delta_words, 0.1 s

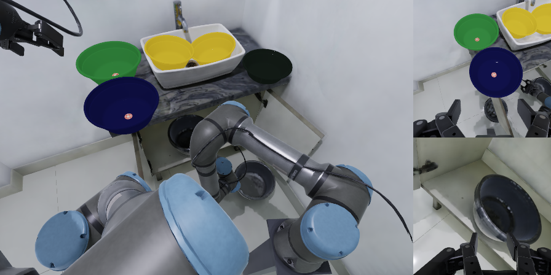R -9 1103 669, -38 66 65, 46 -48 75, 49. L -383 318 468, -3 87 49, 100 1 4, 88. Camera 1555, 2 82 58, 100 -3 0

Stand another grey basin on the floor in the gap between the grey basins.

R left 33 down 31 away 20 tipnear 4 ccw 4 tipleft 3 close 1 L open 1
